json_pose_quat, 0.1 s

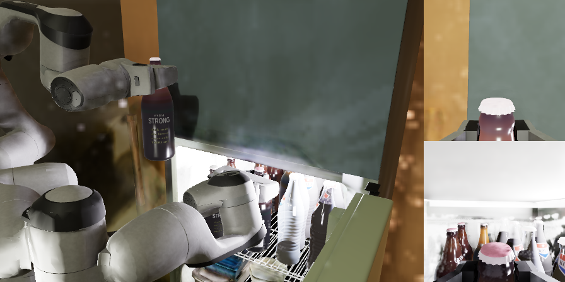R 630 -215 273, 94 34 -3, 34 -94 1, 32. L 353 -127 595, 82 57 9, 57 -82 0, 29. Camera 84 -994 684, 43 85 -31, 89 -45 0
{"right": {"position": [0.630, -0.215, 0.273], "rotation": [0.118, -0.706, -0.127, -0.687], "gripper": 0.032}, "left": {"position": [0.353, -0.127, 0.595], "rotation": [0.220, -0.645, -0.203, -0.703], "gripper": 0.029}}

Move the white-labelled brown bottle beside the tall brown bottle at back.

{"right": {"position": [0.648, -0.203, 0.272], "rotation": [0.113, -0.693, -0.113, -0.703], "gripper": 0.000}, "left": {"gripper": 0.000}}
